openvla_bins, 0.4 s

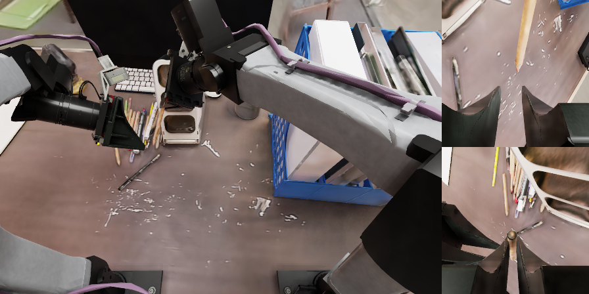R -124 -100 470, -65 -6 75, 75 11 66, 7. L -186 -10 476, 79 17 59, 56 20 -81, 24. Camera 557, 0 -48 -88

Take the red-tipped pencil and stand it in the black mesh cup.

186 101 129 149 222 168 0 89 112 163 75 50 107 72
